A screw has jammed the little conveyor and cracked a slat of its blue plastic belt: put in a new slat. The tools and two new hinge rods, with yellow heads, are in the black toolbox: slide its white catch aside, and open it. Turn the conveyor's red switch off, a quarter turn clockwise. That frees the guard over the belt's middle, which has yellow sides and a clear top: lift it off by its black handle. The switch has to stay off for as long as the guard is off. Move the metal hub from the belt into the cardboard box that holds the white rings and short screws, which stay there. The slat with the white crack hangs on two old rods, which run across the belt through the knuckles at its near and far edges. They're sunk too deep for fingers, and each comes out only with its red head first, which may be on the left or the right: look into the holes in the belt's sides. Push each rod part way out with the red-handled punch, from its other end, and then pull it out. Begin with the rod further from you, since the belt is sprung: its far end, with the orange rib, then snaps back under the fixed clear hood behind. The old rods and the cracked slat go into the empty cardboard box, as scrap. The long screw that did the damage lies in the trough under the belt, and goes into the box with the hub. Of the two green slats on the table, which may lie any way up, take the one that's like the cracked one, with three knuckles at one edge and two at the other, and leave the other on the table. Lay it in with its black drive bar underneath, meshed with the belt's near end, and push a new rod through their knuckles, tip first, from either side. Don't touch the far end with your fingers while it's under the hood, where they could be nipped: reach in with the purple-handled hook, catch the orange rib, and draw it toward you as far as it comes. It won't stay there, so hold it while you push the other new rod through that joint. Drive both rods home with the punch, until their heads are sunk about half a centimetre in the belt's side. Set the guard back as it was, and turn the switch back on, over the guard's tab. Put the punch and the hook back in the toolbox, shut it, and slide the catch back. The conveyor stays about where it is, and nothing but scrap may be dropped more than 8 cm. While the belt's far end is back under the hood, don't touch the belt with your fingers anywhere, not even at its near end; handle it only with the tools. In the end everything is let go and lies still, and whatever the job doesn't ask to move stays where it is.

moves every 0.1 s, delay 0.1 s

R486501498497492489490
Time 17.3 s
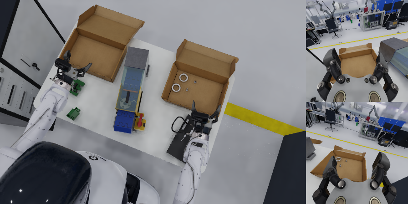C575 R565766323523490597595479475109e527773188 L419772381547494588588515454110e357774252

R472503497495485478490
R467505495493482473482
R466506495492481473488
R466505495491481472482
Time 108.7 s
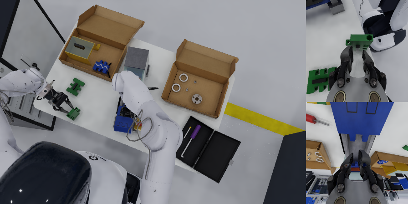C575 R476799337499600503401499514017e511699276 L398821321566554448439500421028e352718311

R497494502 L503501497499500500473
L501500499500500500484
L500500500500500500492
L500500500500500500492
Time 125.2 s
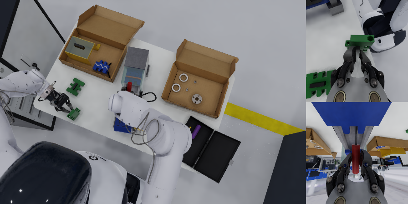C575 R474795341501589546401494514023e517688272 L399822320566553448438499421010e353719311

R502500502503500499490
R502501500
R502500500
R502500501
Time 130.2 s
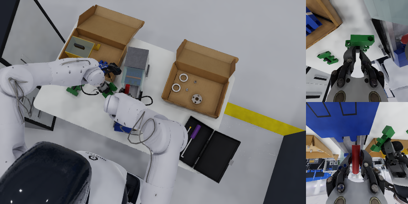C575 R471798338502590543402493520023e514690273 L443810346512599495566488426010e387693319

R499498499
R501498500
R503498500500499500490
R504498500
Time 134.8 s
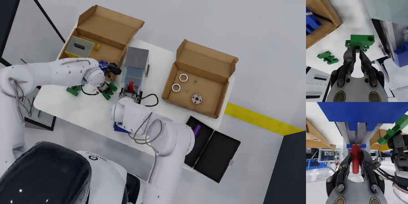C575 R478794342504579561401496513023e519689272 L443810346512599495566488426010e387693319

R507492495499522507490
R508497493498524509490
R509500491499524509490e503507501
R508500490501524508490e500504501
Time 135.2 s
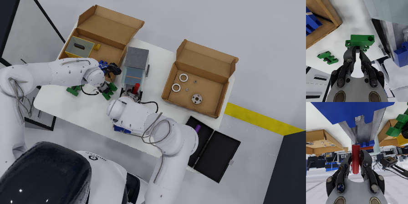C575 R483792339516581556411487544023e523692271 L443810346512599495566488426010e387693319

R508501489501524507490
R505503487501524508490
R505503486503524507490
R505503485504524506490
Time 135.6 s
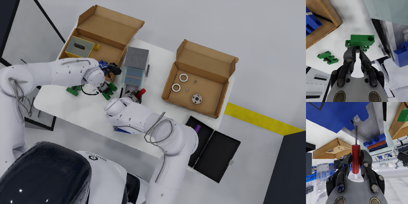C575 R486792335526582551434477572023e523695272 L443810346512599495566488426010e387693319

R503505483504524506490
R502506483504524506490
R499504489501513504490
R496502496500503502490
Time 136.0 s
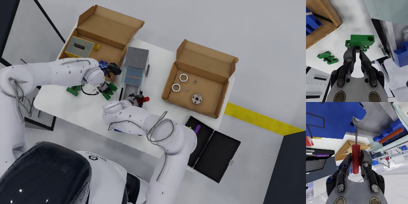C575 R489794329536582545464468587023e523699272 L443810346512599495566488426010e387693319

R497500500
R498500500
hold
hold
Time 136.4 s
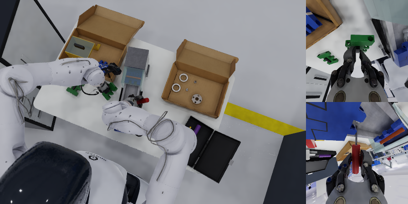C575 R488794329536582545465467588023e523700273 L443810346512599495566488426010e387693319

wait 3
R499501499
R498502498
R497504498
R497505499e490494503
R498505500e488493503
R500503502
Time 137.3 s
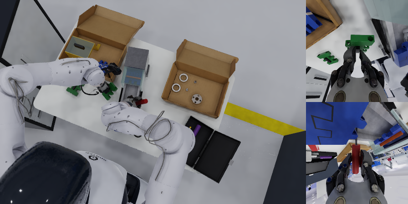C575 R487796328535583544465467588023e522700273 L443810346512599495566488426010e387693319

R501502504
R501501506
R502501506
R502501506
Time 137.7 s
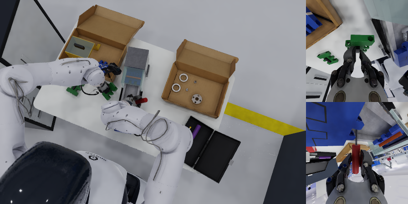C575 R487796330535582545465467588023e520699274 L443810346512599495566488426010e387693319

R501501506e493496501
R501500508e492495501
R503498510
R504499511
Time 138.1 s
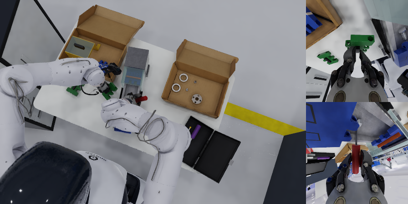C575 R487797332535582544465467588023e518698274 L443810346512599495566488426010e387693319

R502500511
R501500510
R502501508
R502501508
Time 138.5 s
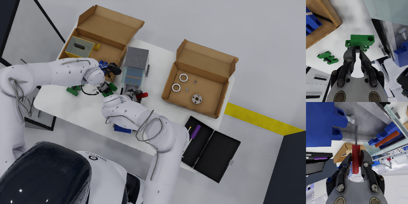C575 R487796337535582545465467588023e517699274 L443810346512599495566488426010e387693319

R501501505
R501500502
hold
hold
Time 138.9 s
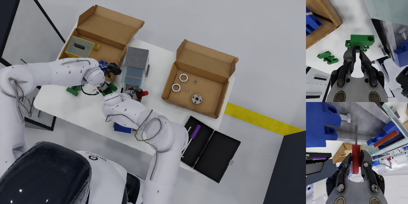C575 R487796338535582545465467588023e516699274 L443810346512599495566488426010e387693319

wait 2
R499496502497492497490
R496491503495484495490
R493488504496481494490
R492490503496480495490
R491493502496479495490
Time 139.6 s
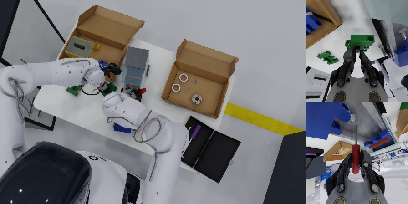C575 R485794339530583547444476579023e516695274 L443810346512599495566488426010e387693319

R492494502497479495490
R492497501497479495490
R491498500498480494490
R490499499498479494490
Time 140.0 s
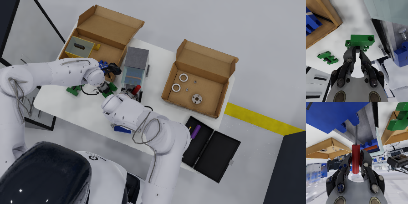C575 R481792339521584551421484559023e516691273 L443810346512599495566488426010e387693319

R488500498498479494490
R492504496499488496490
R495508495500497499490
R496510495
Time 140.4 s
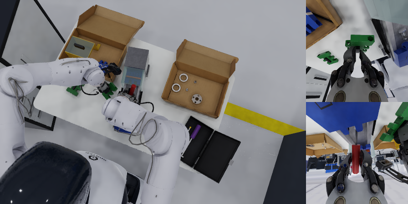C575 R477793338515584553409491540023e515688273 L443810346512599495566488426010e387693319

R496512494e493503502
R501507495e495500501
R507502496501500499490
R510498499502500498490
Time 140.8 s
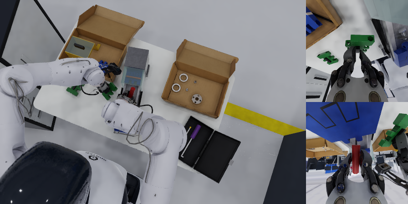C575 R476797336514584553409490540023e513690273 L443810346512599495566488426010e387693319

R510498500502500498490
R510497502503500498490
R510497503503500498490
R509498505503500498490
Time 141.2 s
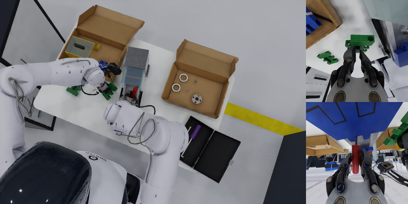C575 R480796336516582555408492539023e514689273 L443810346512599495566488426010e387693319

R509498506504501498490
R506498504503501499490
R502500501
hold
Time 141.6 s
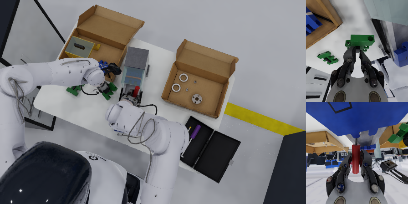C575 R482795338518579559408492539023e514689273 L443810346512599495566488426010e387693319

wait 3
R497500503498491500490
R492500506496482500490
R492498508497478499490
R492497507497477498490
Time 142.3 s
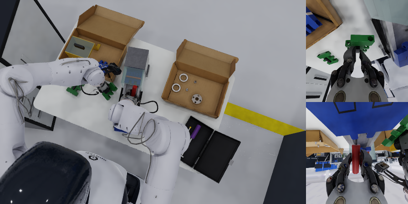C575 R479796339507581558403493523023e515687272 L443810346512599495566488426010e387693319

R492497506499474497490
R489496506501472497490e502492497
R490498502501471496490e503494497
R491497502501471497490
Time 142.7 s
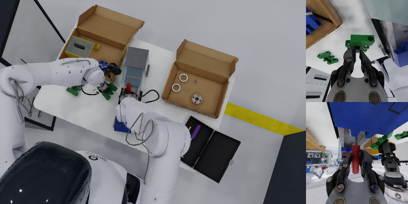C575 R474796340487582555402495483023e515683271 L443810346512599495566488426010e387693319

R494496500504472498490
R495496499508472500490
R496497495509472502490
R499498494509473503490
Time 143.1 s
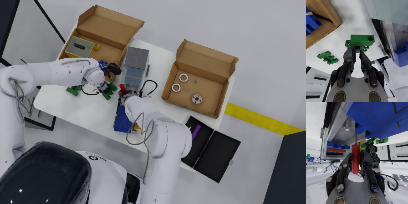C575 R469794340464578551418499443023e516682270 L443810346512599495566488426010e387693319

R502498493510475505490
R504498492510475508490e520516500
R505500495505486505490e515512500
R506502501
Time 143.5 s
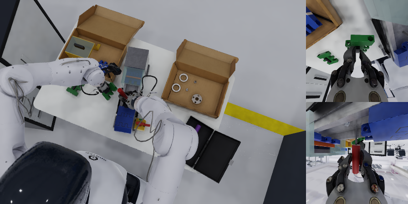C575 R469793337440568543443502418023e521685270 L443810346512599495566488426010e387693319

hold
hold
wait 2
R502500501
R504500503
